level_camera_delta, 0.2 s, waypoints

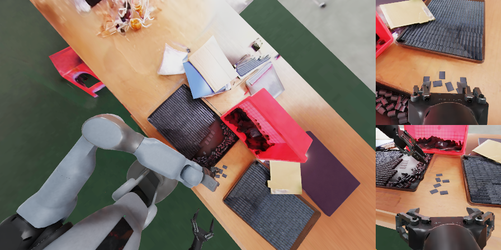R 123 724 -473, 44 59 67, 83 1 -56, 103. L 198 707 -252, 59 75 -30, -45 0 -89, 59. Camera 829, 1 100 10, 100 -1 0

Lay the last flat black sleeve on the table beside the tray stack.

done
